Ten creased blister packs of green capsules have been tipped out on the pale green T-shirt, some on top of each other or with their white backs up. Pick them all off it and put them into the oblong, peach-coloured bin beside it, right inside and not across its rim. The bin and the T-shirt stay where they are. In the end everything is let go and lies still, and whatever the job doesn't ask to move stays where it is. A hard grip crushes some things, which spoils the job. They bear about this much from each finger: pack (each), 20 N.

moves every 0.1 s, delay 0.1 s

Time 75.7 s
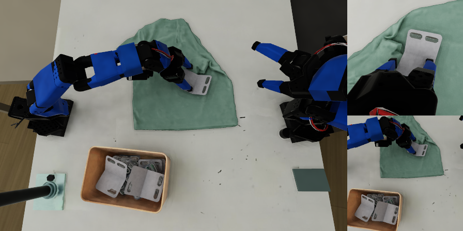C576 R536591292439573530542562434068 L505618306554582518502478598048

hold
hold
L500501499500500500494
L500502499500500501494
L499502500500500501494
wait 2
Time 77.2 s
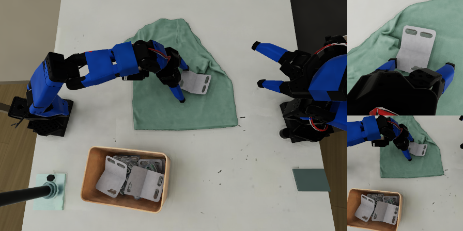C576 R536591292439573530542562434068 L502615304551584516503479598074

L491486502
L496495504
L498499504
L498500503
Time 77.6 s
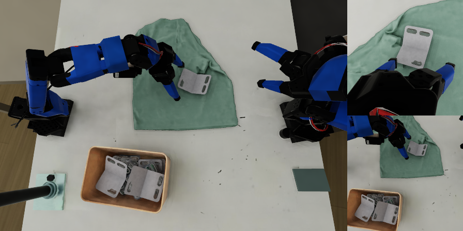C576 R536591292439573530542562434068 L500612304552584517502479598074

L499499503
L499498503
L500499502
L500500501
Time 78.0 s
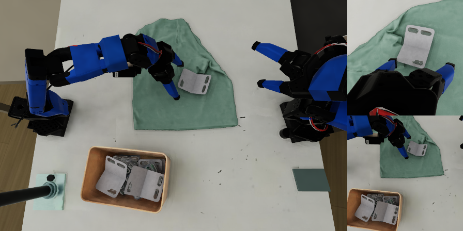C576 R536591292439573530542562434068 L499612304552584517502479598074

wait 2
R494504506500501498494 L491492495497496499500
R488507512500501495494 L483484488494493498500
R482519518500498487488 L471479481486481493500
R478529521499494481488 L461480477480472489500
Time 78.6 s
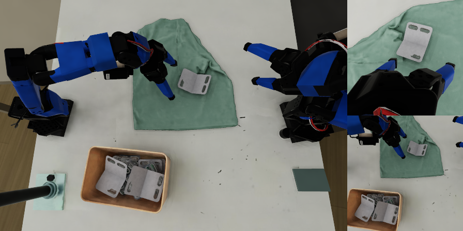C576 R532596296447579529549557434061 L492606302553583518485488598074

R478532521498492480488 L456481474475467488500
R479529520497490481488 L456483473472465487500
R480530519497491485488 L456483474470466487500
R480531518497493489488 L455484474469467488500
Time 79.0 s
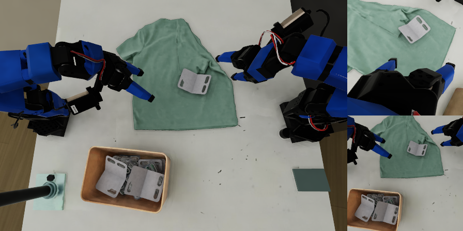C576 R524610304470593519572535440043 L475597293561577517440532573074

R488527511498496494488 L455486474471474490500
R494520505501499500488 L455487475474480491500
R485510497501495501488 L465491480483490494500
R476505490500490499488 L475495485491498497500
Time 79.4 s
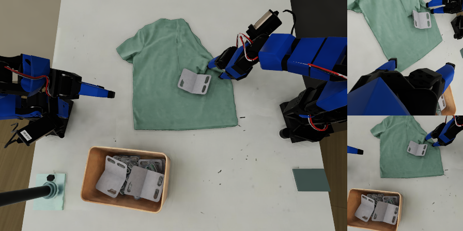C576 R521620307474595516576530442028 L458592284567574510428560535074

R468498491501489502488 L487498491495501500500
R469498491501490501488 L495500496
R469498491500491501489 L498500498
R469498491501491501491 L499500498
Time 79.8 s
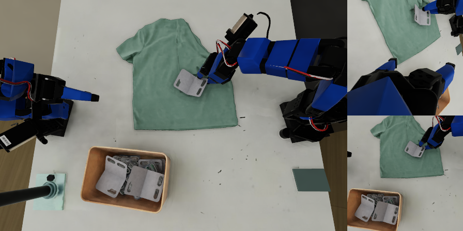C576 R508619304470595513583532454012 L454592282567574508428561533074

R471500491500492501493 L499500498
R472502489500492500500 L499500498
R473504489500492498500 L499500498
R473505488499493498500
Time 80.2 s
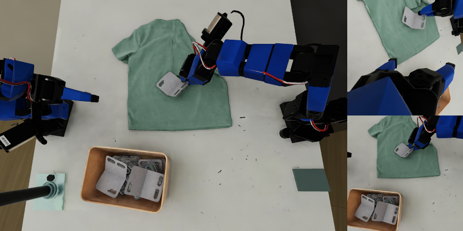C576 R495616302466593512586536463004 L454592282566575507428561533074

R488491494499497498500
R504478500499500498500
R510461502500502501500
R508448502502502505500
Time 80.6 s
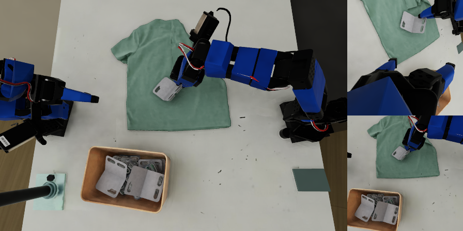C576 R496611299472596509589529464002 L454592282566575507428561533074

R505459503501502504500
R503475502500501500500
R500500500
R500500500500500500500
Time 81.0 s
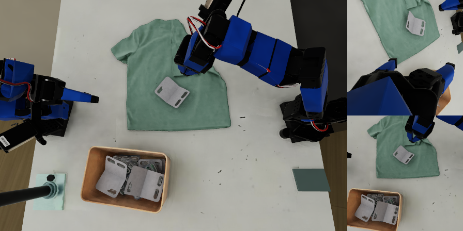C576 R497599300469595510587532463001 L454592282566575507428561533074

R503499499
R499494500
hold
hold
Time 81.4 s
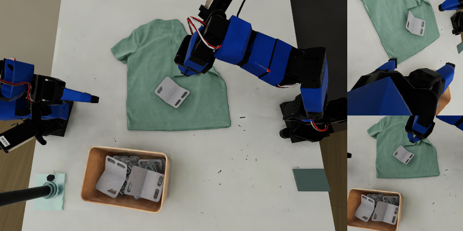C576 R498599300471595510588531463001 L454592282566575507428561533074

hold
R495498505502501504500
R492498510503502508500
R485511522505505512500
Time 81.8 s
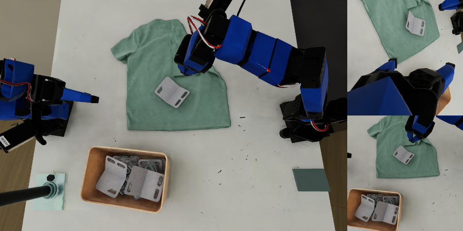C576 R496599302466593512585536462001 L454592282566575507428561533074

R480526529505508514500
R482532528504507512500
R485537523503505507500
R492530513501503503500
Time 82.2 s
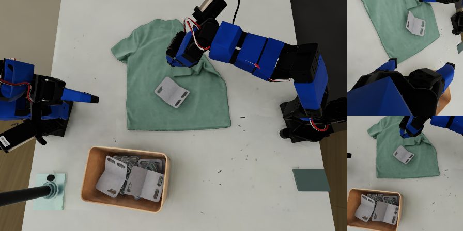C576 R488610313452585522575552459001 L454592282566575507428561533074

R497523504
R498509501
R501505500
R501503500
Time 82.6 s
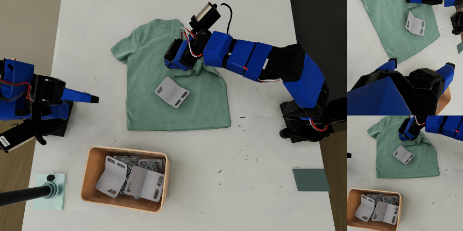C576 R487615314451584523573554459001 L454592282566575507428561533074

hold
hold
hold
R501503500
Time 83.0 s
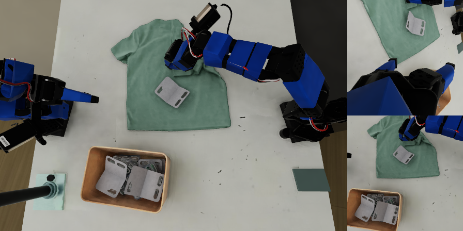C576 R487615314451584523573554459001 L454592282566575507428561533074

R501505500
R500506500
R500505500
R500506500
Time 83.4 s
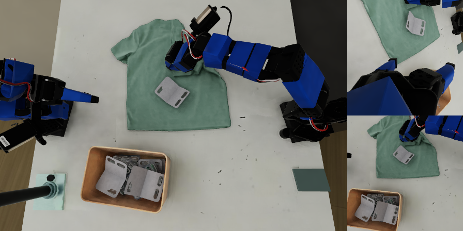C576 R487617314451584523573554458001 L454592282566575507428561533074

R500505500
R500506500
R500505500
R501504500
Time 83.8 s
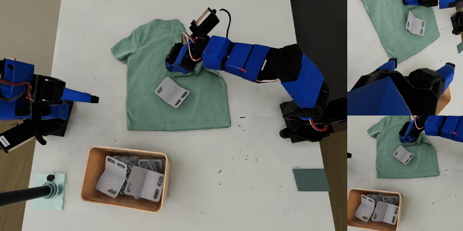C576 R487619314451584523573554459001 L454592282566575507428561533074

R501502500
R501502500
R501502500
R501502500
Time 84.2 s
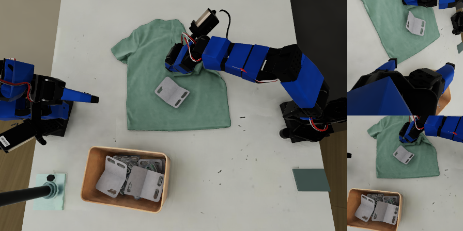C576 R487619314450583523573555459001 L454592282566575507428561533074

R501502500
R501502500
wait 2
R500500500
R499501500500500501500
R499502501
hold
R503502500
R506502500500501499500
R506502500
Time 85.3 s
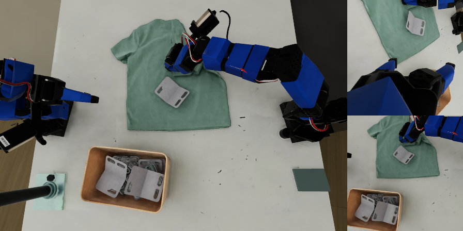C576 R487619315449582524571557459001 L454592282566575507428561533074

R506502500
R508502500
R509502501499502499500
R509502501
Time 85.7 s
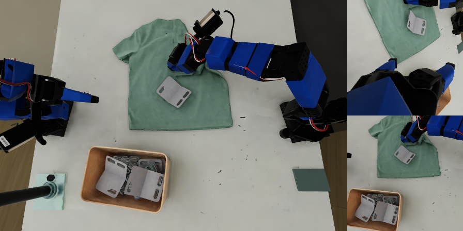C576 R489619315449582525571557458001 L454592282566575507428561533074

R506502500
R504502500
R502502500
R502502499
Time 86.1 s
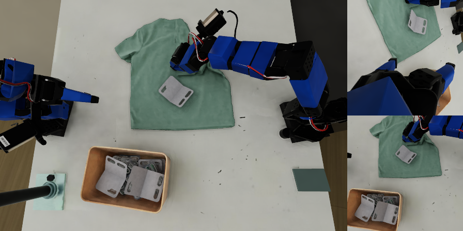C576 R490619315449582525571556458001 L454592282566575507428561533074

R502502499
R500500500500500500500
hold
hold
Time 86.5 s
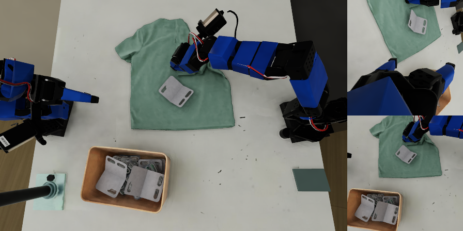C576 R490619315449582525571557458001 L454592282566575507428561533074

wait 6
R504489498 L512501502492491501500
R507478496501500501500 L525501504484482501500
R522465488502500504500 L531506505475471501517
R534456481503500507500 L532507505469463500517
R544460476504499507500 L531507504468461500512
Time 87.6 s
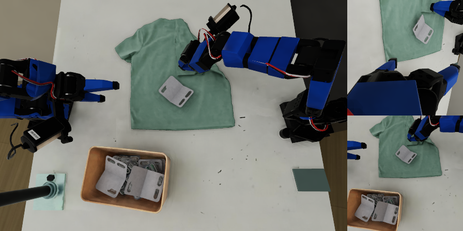C576 R498611311450583525571555457001 L462596283560580506421560488084

R547467474504499507500 L529506504469461500500
R547472473503499506500 L528506504470460500500
R547475473503499506500 L527506503470459500500
R545479475503498506500 L527506503471458500500
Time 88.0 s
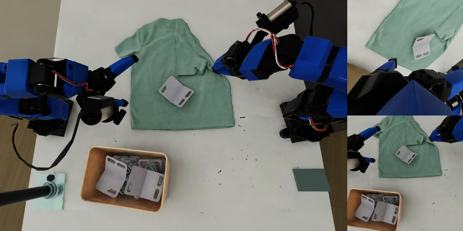C576 R520597300443577529566563460001 L473601285552585504455532416091

R544482475503498506500 L528506504472458499500
R534489481502499505500 L529507505474457499500
R523494486502499504500 L529508506474456499500
R511497493 L530510508475455499500
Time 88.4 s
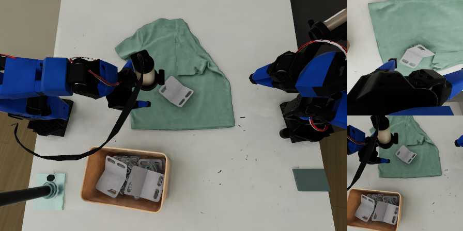C576 R535593292441575530564566461001 L483605286548588504518494402091

R502496498502499503500 L532512509476454500500
R499497499 L529513508481465500500
R499496499 L526513508487473499500
R499496499 L515507506494486499500
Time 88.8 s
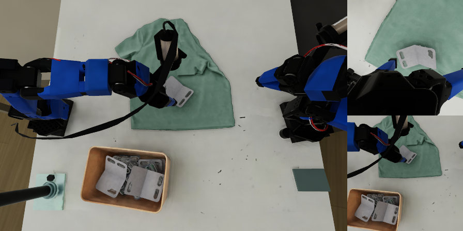C576 R536593292441575530564566461001 L495611287545589504564471429091

R499496499 L506500505499496499500
R499497499 L503497505
R499498499 L502498505
L502498505
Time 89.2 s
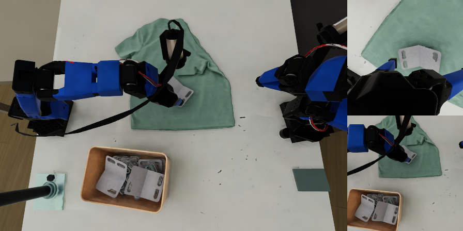C576 R536593292439574530563567462001 L495612287544590504566471431091

L502497505
L502498504
L501499502
hold
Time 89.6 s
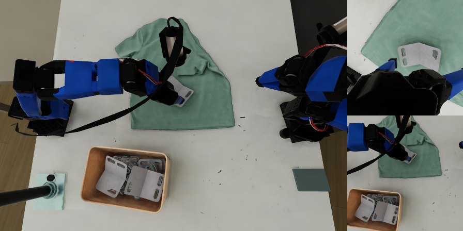C576 R536593292439574530563568462001 L496611288545589505566470432091

hold
hold
L505507500
L509515501
L510519501
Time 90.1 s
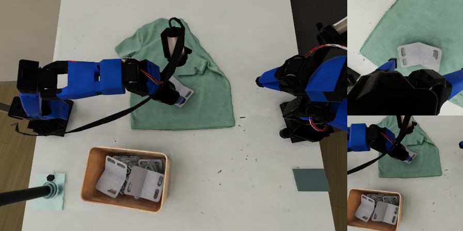C576 R536593292439574530563568462001 L497613289544590505567471432091

L510516501
L509511500
L507508500
L503503502501500498493
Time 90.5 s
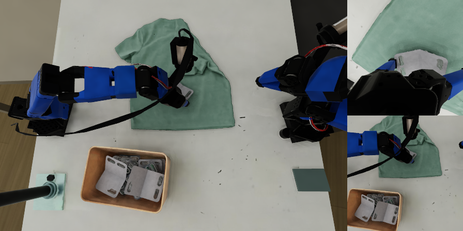C576 R536593292439574530563568462001 L499620289542591504568472432091

L500499503501500498493
L498499503500500499487
L497501501500500500487
L496505499500500502487
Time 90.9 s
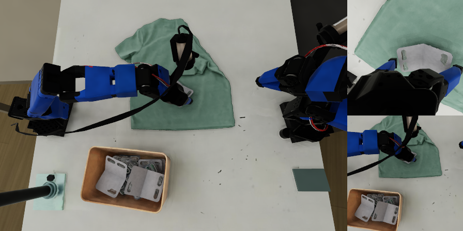C576 R536593292439574530563568462001 L501618290547588505567469432077

L497505499500500502492
L497504499500500502495
L497504500500500502495
L497504499500500501495
L498503500500500501505
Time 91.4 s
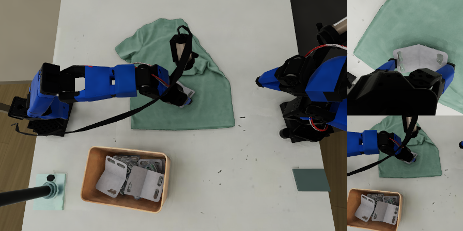C576 R536593292439574530563568462001 L501618290547588505567469432074

L498503500
hold
hold
L496487496500501500500
L493473491500503500500
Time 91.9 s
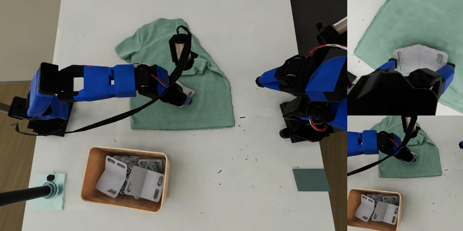C576 R536593292439574530563568462001 L500618290547588505567469432074

L482461475502511500500
L472457461503519499500
L465462449504528499500
L462467448505531498500
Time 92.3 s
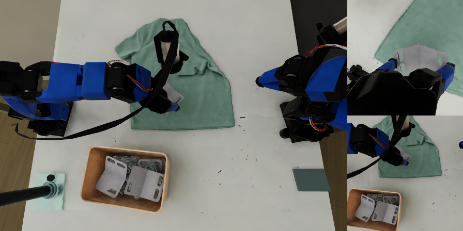C576 R536593292439574530563568462001 L492604280548588500554470421074

L460473445505535498500
L460475444505537497500
L459481443505540497500
L459485443504542496500
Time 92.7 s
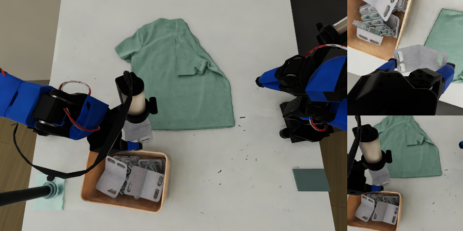C576 R536593292439574530563568462001 L475592256545587480502476403074

L460499446503538498500
L462510451502534498500
L476520470502522499500
L489523485500510499500
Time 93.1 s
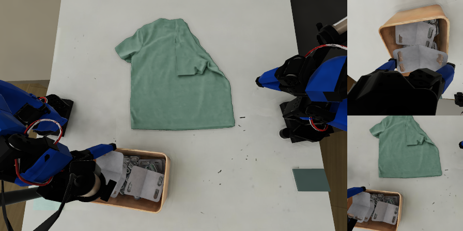C576 R536593292439574530563568462001 L462594239535588467462481409074

L496515495500503500514
L497504497500502499508
L499499497499502499505
L498499498
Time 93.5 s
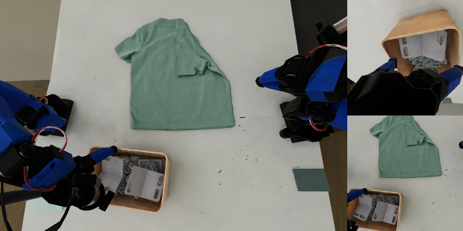C576 R536593292439574530563568462001 L461599237533588466459481411083

L498499498
L498499497
L499499498
hold
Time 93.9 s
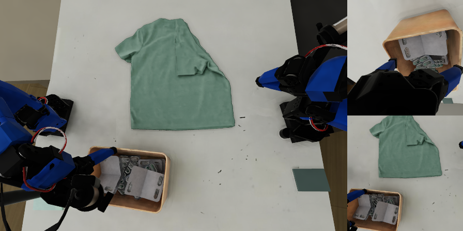C576 R536593292439574530563568462001 L460599237533588465458481411083

hold
hold
R499501501500500500540 L499493511501500498500
R499503501501500500540 L498486522501499496500
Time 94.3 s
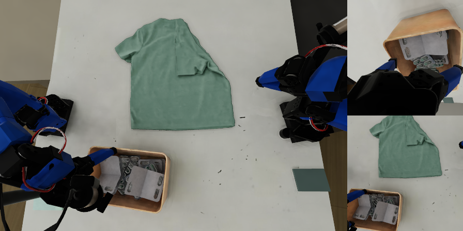C576 R536593292439574530563568462006 L460598237534587464456481412083

R500502501500500500540 L495485543504502490500
R500502500500500500538 L493489560509504484500
R500501500500500500527 L490493567513500481500
R500501501500500500514 L489496568517496480500
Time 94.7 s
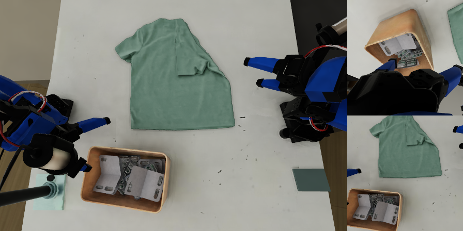C576 R536593292439573530563568462066 L457591258552580469447502415083

L490500563516486486500
L490503558514477491500
L492505545508476496500
L493504532503477500500
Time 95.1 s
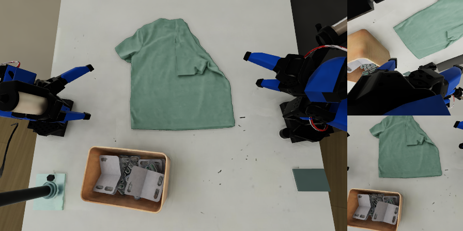C576 R536593292439573530563568462069 L454591280568573499471526408083

L495503517500487502500
L497502506500495501500
L498502502
L498502502
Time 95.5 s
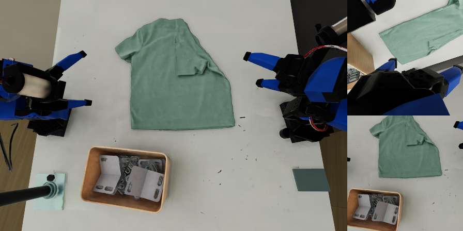C576 R536593292439573530563568462069 L453592284568573506480526406083

L498502502
L498502502
hold
hold
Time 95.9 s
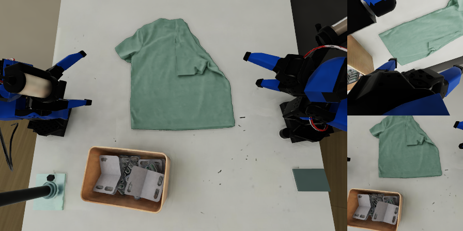C576 R536593292439573530563568463069 L453592284567574507481526405083

hold
hold
hold
hold
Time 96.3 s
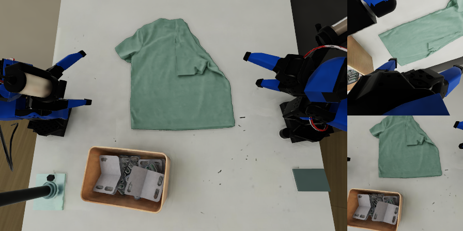C576 R536593292439573530563568463069 L453592285567574507481526405083

hold
hold
hold
hold
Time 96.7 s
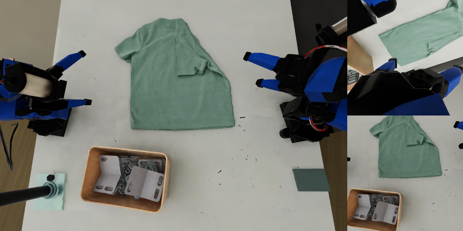C576 R536593292439573530563568463069 L453592285567574507481526405083

hold
hold
hold
hold
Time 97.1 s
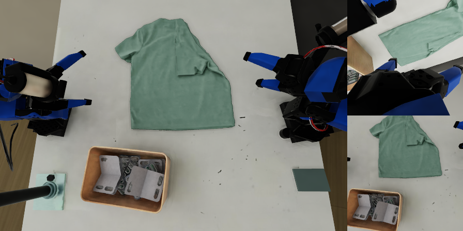C576 R536593292439573530563568463069 L453592285567574507481526405083

done
